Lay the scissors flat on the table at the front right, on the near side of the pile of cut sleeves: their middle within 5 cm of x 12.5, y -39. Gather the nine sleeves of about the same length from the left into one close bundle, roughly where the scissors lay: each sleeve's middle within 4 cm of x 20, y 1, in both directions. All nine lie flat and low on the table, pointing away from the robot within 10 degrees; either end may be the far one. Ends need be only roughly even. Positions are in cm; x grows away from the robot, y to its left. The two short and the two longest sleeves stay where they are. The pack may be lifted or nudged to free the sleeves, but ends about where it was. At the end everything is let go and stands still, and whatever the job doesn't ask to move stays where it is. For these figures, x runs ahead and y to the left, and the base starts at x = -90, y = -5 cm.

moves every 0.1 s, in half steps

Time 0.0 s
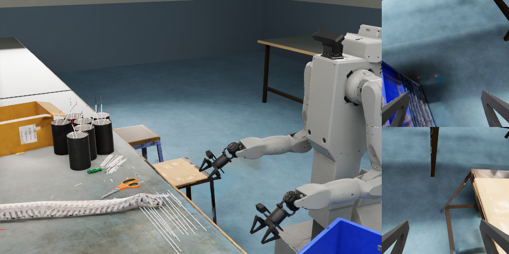C520 R513758775422558476461485591089e657731825 L566763642429561466465512593090e705731704 E500533

R503478493508486497500 L502476501498510493500 E501499
R503454482516472493500 L499452502496520483500
R497436490521468495500 L502432490492526482500
R486428497522470498500 L496424481491526484500
R490430494523468496500 L499426480489524483500
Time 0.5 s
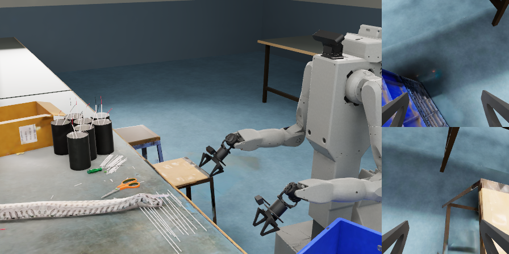C520 R515748771433567467440478577089e646727840 L567753643432571478485515598090e707728687 E500533

R493434491523466496500 L499430485490524481500
R495432490523466496500 L498432493491528486500
R491450501516482498500 L502450490494514487500
R486442503515482499500 L502444484493510484500e510328257
R497440490519474495500e431456536 L500436496495518481500e494298221
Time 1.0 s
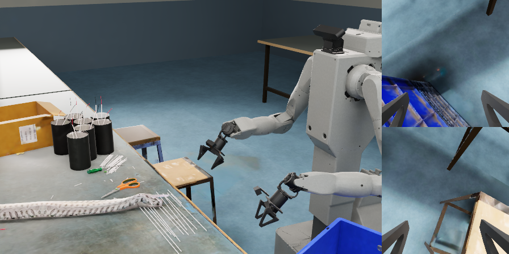C520 R517738767446575463422472556089e631713853 L566743643435575485501520598090e708714666 E500533

R503438486523466492500 L508424501494530472500e480256190
R484420492522470500500e445494477 L520402469488532465500e466214183
R488424487519470496500e432480493 L531388452483536459500e453182186
R499434474517466494500 L542384446482540452500e445152202
R497434480519466495500 L558380439482544446500e442126223
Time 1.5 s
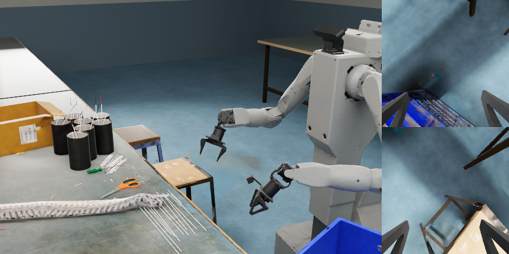C520 R520726762463585462408472527089e617707854 L560735650436577494516521596090e703701644 E500533

R481450504515484501500 L570396424483534449500e455148255
R477468510507498505500 L579412412483526450500e468168282
R490494505e507518481 L586424398484518453500e482188307
R505510498e518528475 L591438387484512458500e493208328
R509512486 L593446381485506460500e502230349
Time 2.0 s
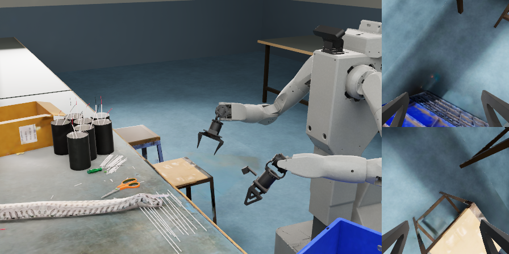C520 R517718763464586465407469519089e610703855 L557727656441581501532522592090e694683629 E500533

R503506493 L591454381488502463500e510254369
R495500502 L588462382489498468500e516276386
R493498506e514524473 L582466386489494472500e520300403
R499478497508486497500e484502481 L578446391489504468500e514306413
R508462479514472492500 L571426399488512465500e502298422
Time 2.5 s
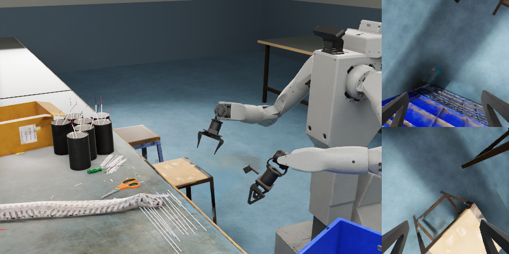C520 R518717762469589466405471512089e609703853 L561724652448586500538523589090e692666619 E500533

R510448478520466493500 L563406408487522461500e489284427
R487426495520470499500 L559390418487530456500e478272434
R481422499522470500500 L558374421486536454500e469264441
R485454501513482499500 L555382423487532456500e477286448
R491482501506494500500 L553392422487526461500e483304455
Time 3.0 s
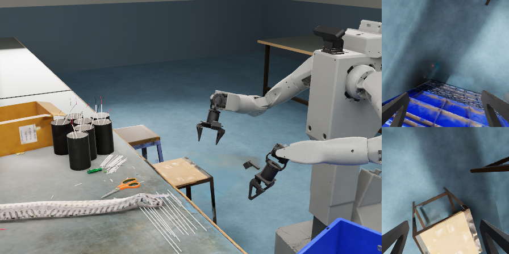C520 R518703759479593471404474487089e593689853 L563719651455589504549521585090e689653614 E500533

R501482496512486496500 L554376420487532456500e479302460
R508490497510486495500 L552386421487528461500e485320466
R497460492511480498500e452446503 L549372422484534458500e481326471
R492464499508488501500e459448512 L546382425485530462500e486348475
R494452498516478498500e445430505 L542370428484534458500e479354481
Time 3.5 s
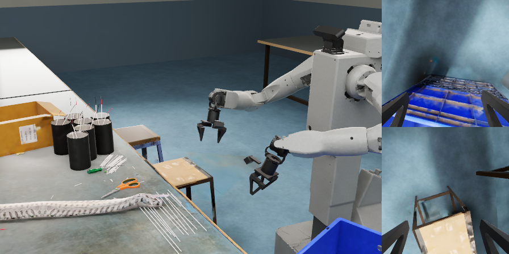C520 R521701756487596477406481472089e586682853 L565712649465593506560518578090e686642611 E500533

R490462505511486500500 L538382435486530465500e484380485
R491452496513480499500 L536372441485534462500e478386490
R502448490519472495500e448432484 L532364446485538460500e472392494
R499440485522468493500e436406484 L525360452483540459500e465400497
R498424484522464493500e430380486 L520358458483544461500e458408503
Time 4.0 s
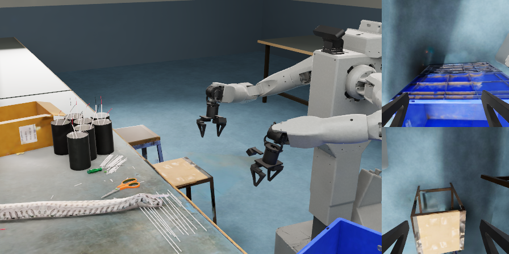C520 R522693754494599486412488454089e577669851 L570698644482598507575509566090e682629610 E500533

R495414490526460493500e427352485 L513362466483544461500e452420507
R493406491531456492500e424328480 L507368475483542466500e449432510
R496422494526462493500e438354483 L503406482488528476500e462454509
R494434498521470495500e452382486 L495446490491514490500e479474505
R490444503516478498500e466408489 L493484495
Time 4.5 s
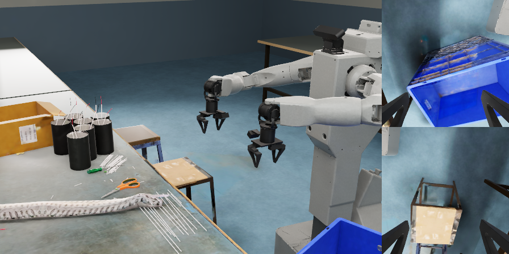C520 R522685751500600495421497439089e569653849 L571678640500600501588500548090e675619611 E500533

R489454506513486501500e477434493 L501508498
R489466506507494503500e487462495 L503510497
R492482503 L501506498
R499500504 L501504498
R500506504
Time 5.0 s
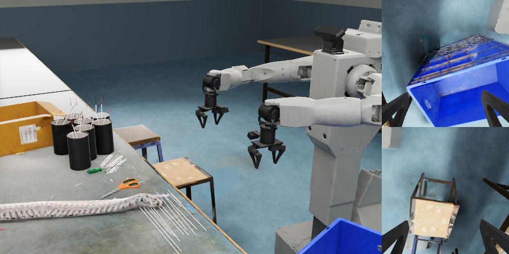C520 R521679752499600498424498435089e566645849 L571679640500600500588500548090e675619611 E500533

R500506504
R501504503
hold
hold
hold
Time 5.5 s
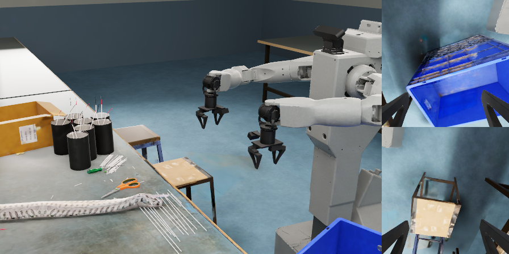C520 R521680752500600499424499435089e566646849 L571679640500600500588500548090e675619611 E500533

hold
B505499500
B510499500
B515498500
B518498500
B519497500
B519497500
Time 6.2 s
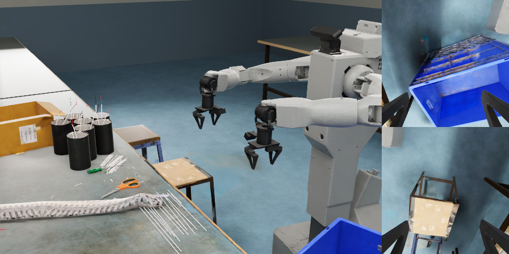C520 R517680751500600499424499435089e562646847 L567679638500600500588500548090e671619610 E500533

B519497500
B519497500
B519497500
B519497500
B519497500
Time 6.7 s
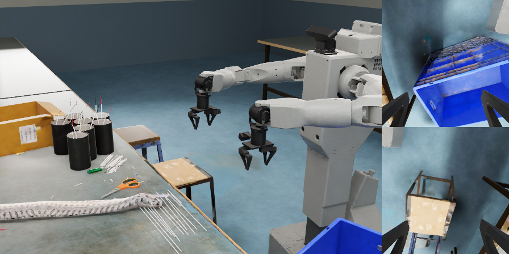C520 R512680750500600499424499435089e557646846 L562679637500600500588500548090e666619608 E500533

B520497500
B520497500
B520497500
B520497500
B519497500
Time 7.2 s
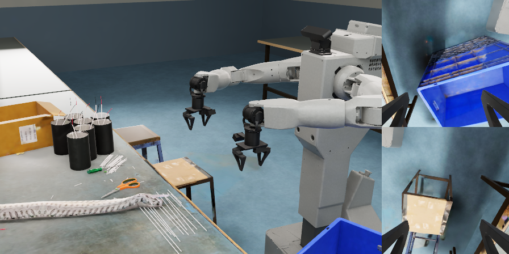C520 R505680748500600499424499435089e550646844 L556679635500600500588500548090e660619606 E500533

B519497500
B519496500
B519496500
B519496500
B519497500
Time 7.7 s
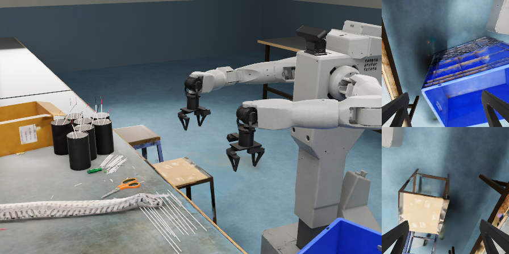C520 R500680747500600499424499435089e545646843 L550679634500600500588500548090e654619605 E500533

B519497500
B519497500
B520497500
B520497500
B520497500
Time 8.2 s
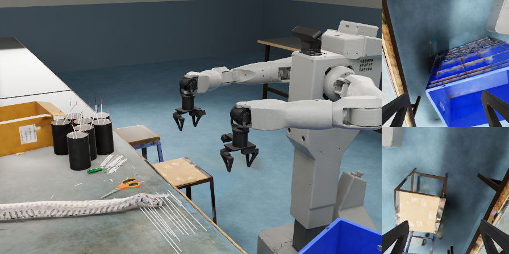C520 R494680745500600499424499435089e539646842 L544679633500600500588500548090e648619604 E500533

B520497500
B519497500
B519497500
B519497500
B519497500
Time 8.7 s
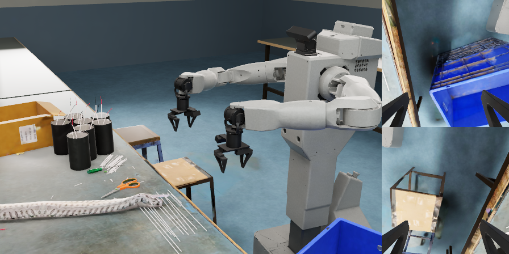C520 R488680743500600499424499435089e533646840 L538679631500600500588500548090e643619602 E500533

B519497500
B519497500
B519497500
B520497500
B520497500
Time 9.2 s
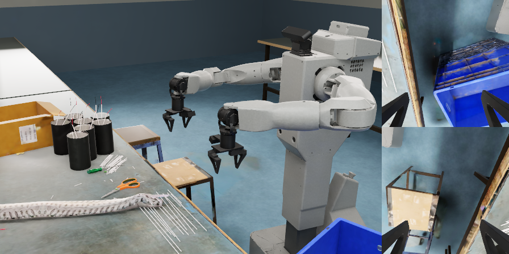C520 R482680742500600499424499435089e527646838 L532679629500600500588500548090e636619600 E500533

B520497500
B519496500
B519496500
B519497500
B519497500
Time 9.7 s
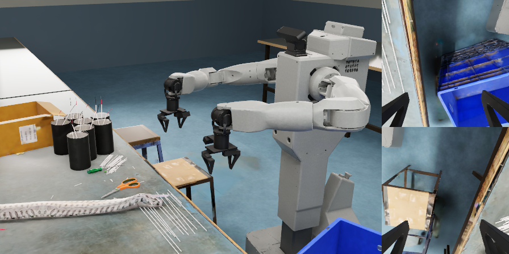C520 R476680740500600499424499435089e521646837 L526679628500600500588500548090e630619599 E500533

B520497500
B520497500
B520497500
B519497500
B519497500
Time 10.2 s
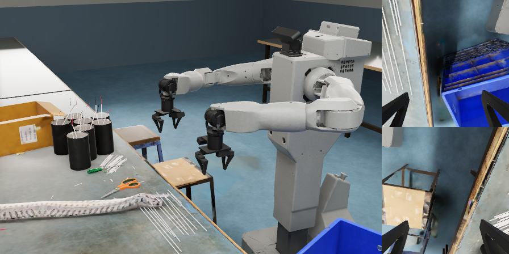C520 R470680739500600499424499435089e515646835 L520679626500600500588500548090e624619597 E500533

B519497500
B519497500
B519497500
B519497500
B519497500
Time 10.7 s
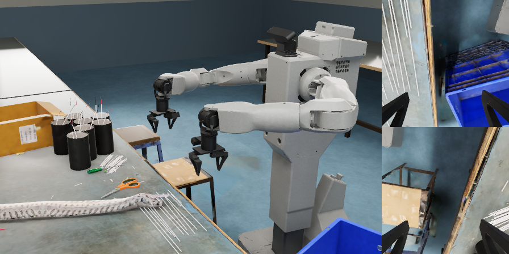C520 R464680737500600499424499435089e509646834 L514679625500600500588500548090e618619596 E500533

B520497500
B520496500
B520496500
B519496500
B519497500
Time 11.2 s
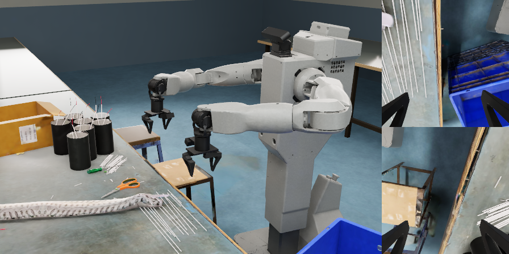C520 R458680736500600499424499435089e503646832 L508679623500600500588500548090e612619594 E500533

B519497500
B519497500
B519497500
B520497500
B520497500
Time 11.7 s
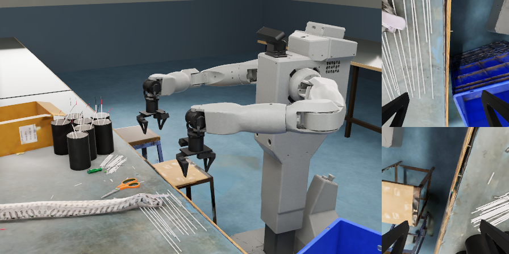C520 R452680734500600499424499435089e497646831 L503679622500600500588500548090e607619593 E500533

B520497500
B519497500
B519497500
B519497499
B519497500
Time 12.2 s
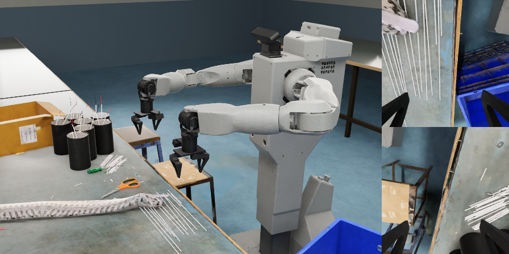C520 R446680733500600499424499435089e491646829 L497679620500600500588500548090e601619591 E500533

B519497500
B519497500
B520497500
B520497500
B520497500
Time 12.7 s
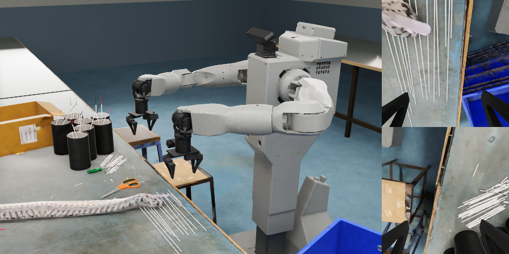C520 R440680731500600499424499435089e486646827 L491679618500600500588500548090e595619590 E500533

B519497500
B514497500
B509498500
B505498500
hold
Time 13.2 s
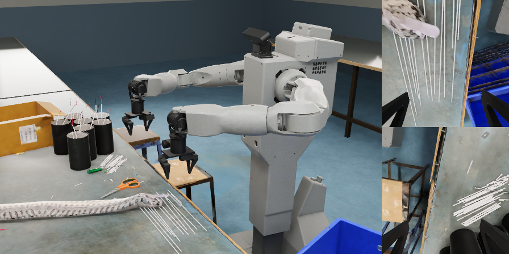C520 R437680730500600499424499435089e482646826 L487679617500600500588500548090e591619589 E500533

hold
hold
hold
L510530497500500500460
L519558495502502501460
L527572496503502499460e525558497
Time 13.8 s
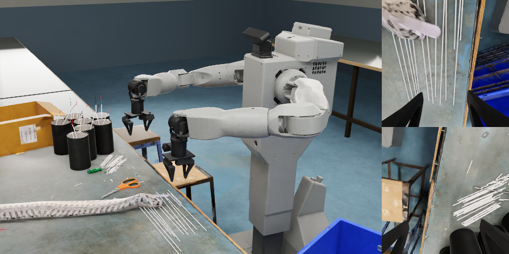C520 R436680730500600499424499435089e482646826 L488685617499600500588501547047e592622588 E500533

L534578494501500496470e527566497
L533584493501500496485e527566497
L536588497e526558499
L530582494
L523570496
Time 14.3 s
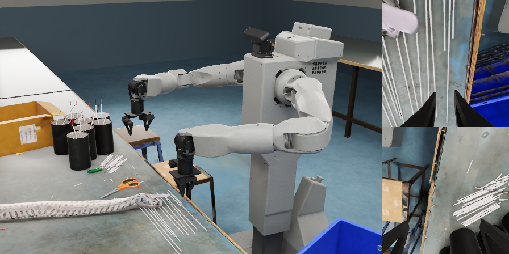C520 R436680730500600499424499435089e482646826 L493699616500600501588499547023e597633588 E500533

L511548500
L504532500
L503526499e507530503
L503522499e507530503
L510530502
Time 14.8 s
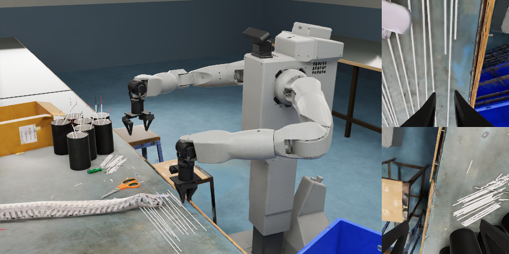C520 R436680730500600499424499435089e482646826 L494706615499600501588500547023e598637588 E500533

L510532502
L504524500
L501518498
L499516502
L499512502
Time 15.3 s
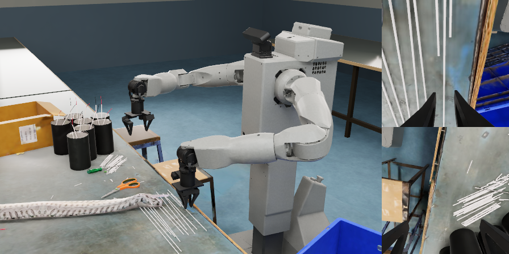C520 R436680730500600499424499435089e482646826 L496711615501600501588499548023e599639589 E500533

L499506502
L499504502
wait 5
L500508500499502502500
L498514499
L503512499
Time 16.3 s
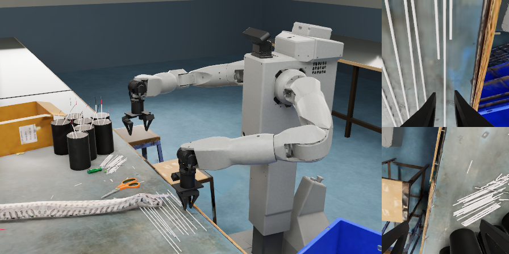C520 R436680730500600499424499435089e482646826 L495713615500600501589499547023e599640589 E500533

L502512501
L500514500
L500518500
L500520500
L500518500
